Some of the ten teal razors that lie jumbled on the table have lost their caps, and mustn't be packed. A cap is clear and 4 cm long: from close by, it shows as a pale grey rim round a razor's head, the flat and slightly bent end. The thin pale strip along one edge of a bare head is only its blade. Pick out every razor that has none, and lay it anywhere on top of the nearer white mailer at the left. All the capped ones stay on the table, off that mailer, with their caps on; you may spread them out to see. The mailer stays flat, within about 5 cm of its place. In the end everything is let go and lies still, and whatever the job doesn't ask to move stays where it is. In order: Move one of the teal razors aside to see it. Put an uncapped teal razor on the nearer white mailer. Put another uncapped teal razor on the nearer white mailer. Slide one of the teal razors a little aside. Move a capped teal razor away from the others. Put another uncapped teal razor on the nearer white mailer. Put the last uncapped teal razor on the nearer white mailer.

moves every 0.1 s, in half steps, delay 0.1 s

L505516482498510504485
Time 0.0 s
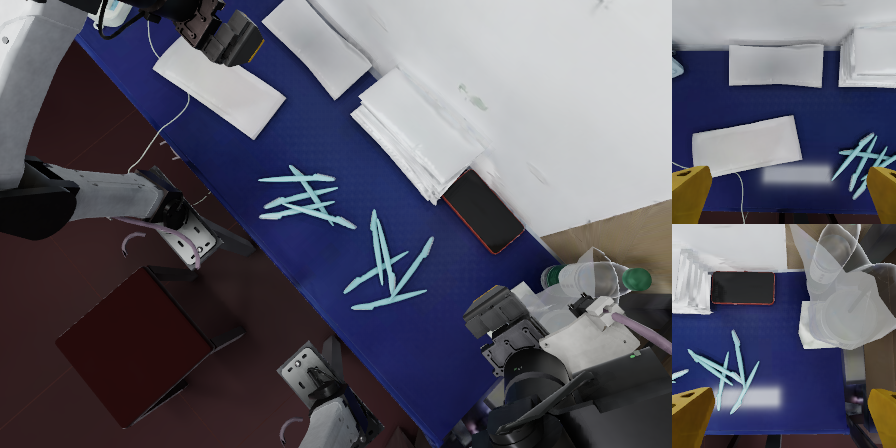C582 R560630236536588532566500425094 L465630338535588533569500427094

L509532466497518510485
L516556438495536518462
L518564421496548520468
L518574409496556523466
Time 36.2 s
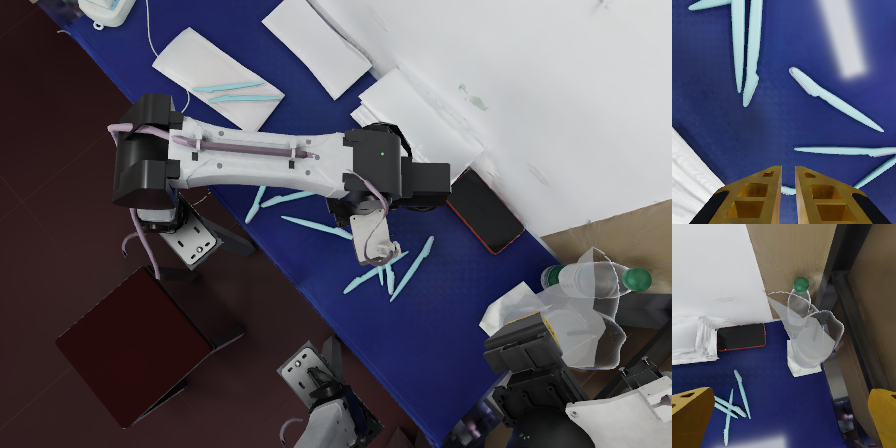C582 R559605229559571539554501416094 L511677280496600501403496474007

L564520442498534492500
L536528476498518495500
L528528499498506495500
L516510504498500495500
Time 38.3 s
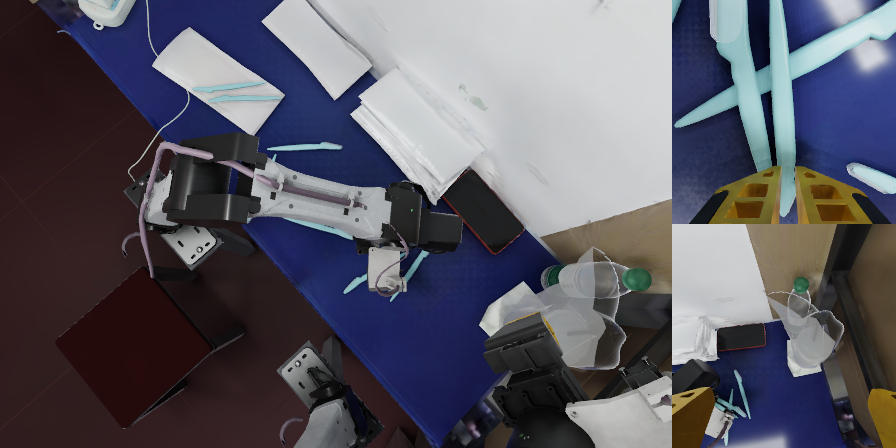C582 R559605229559571539554501416094 L520701271498600501400498492007

hold
L501502498
L501508498
L501512498
L498514499
L496514498
L496514498
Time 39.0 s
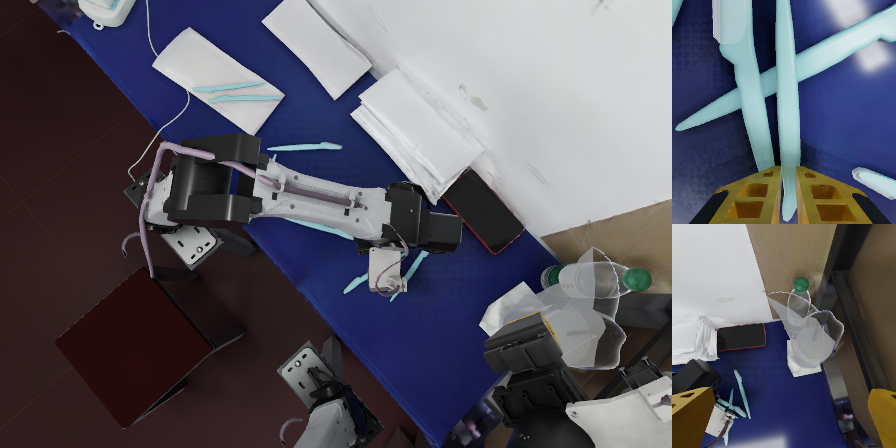C582 R559605229559571539554501416094 L521702271499600501400499492007

L489512499
L481510497
L474508497
L468506496
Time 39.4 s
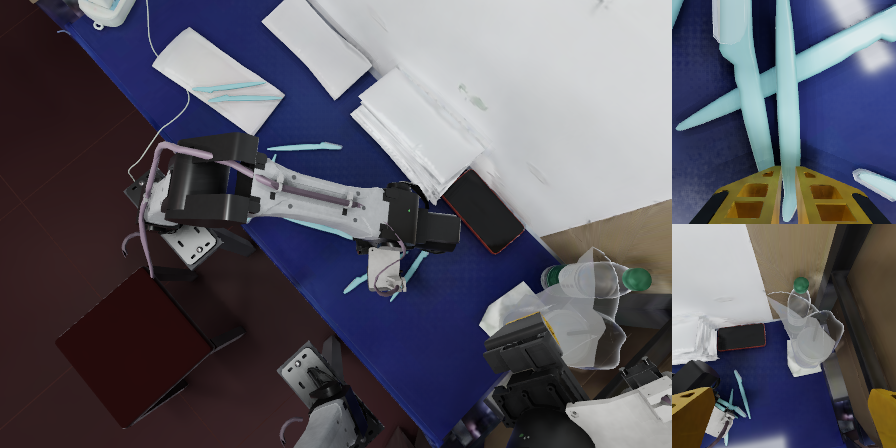C582 R559605229559571539554501416094 L521702271500600501400501492007

L463506496499500506500
L462504495499500506500
L466506495499500506500
L466504495499498506500
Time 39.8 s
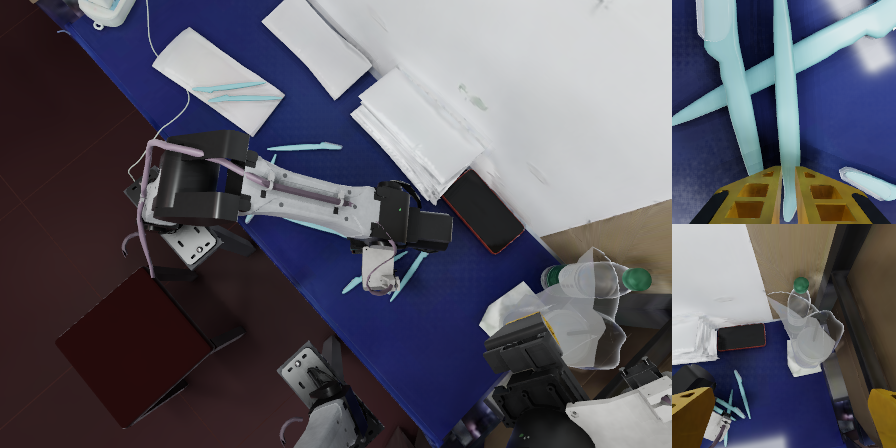C582 R559605229559571539554501416094 L518702272501600501400501492007

L466506495499498506500
L467504493499498506500
L473504494499498506500
L479502493499498506500
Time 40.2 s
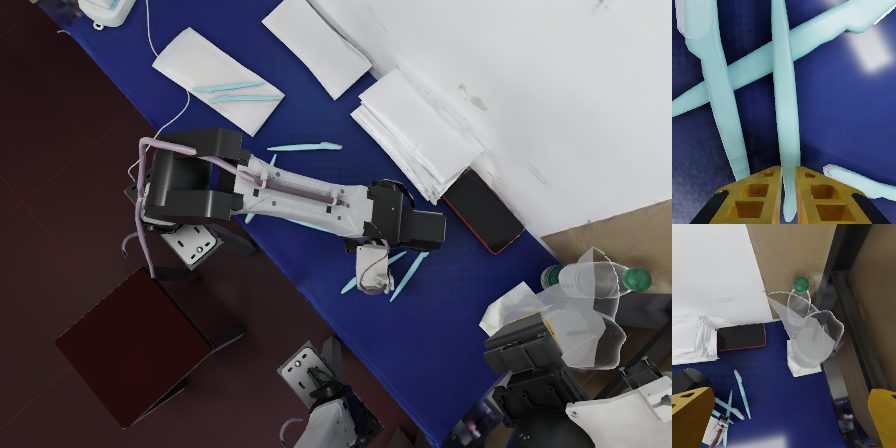C582 R559605229559571539554501416094 L516702272501600501400501492007

L481502494
L482500492
L500500500500500500500
hold
hold
L497500496
L497500496
L496500498
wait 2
L498478499
L498456499
L507422495
